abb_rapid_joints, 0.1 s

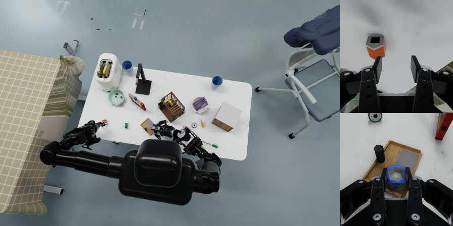R joints 23 1 34 71 12 -14 -27, 296 94 27, 19 80 -57, 97 -23 0, 32. L joints -13 78 -27 -102 -119 7 -26, 258 476 65, 39 16 -91, -39 92 0, 46. Camera 10 -71 1444, 28 5 -96, 14 -99 -1
T_ROB_R: MoveAbsJ [22.7,1.0,34.1,70.8,11.8,-14.2,-26.6], vmax, fine, tool0;
T_ROB_R: g_MoveTo 32.0;
T_ROB_L: MoveAbsJ [-12.7,78.2,-27.0,-102.3,-118.7,6.9,-25.6], vmax, fine, tool0;
T_ROB_L: g_MoveTo 46.5;

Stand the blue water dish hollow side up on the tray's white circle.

T_ROB_R: MoveAbsJ [24.3,0.6,31.2,68.3,14.8,-12.0,-25.1], vmax, fine, tool0;
T_ROB_R: g_MoveTo 22.6;
T_ROB_L: g_MoveTo 47.8;
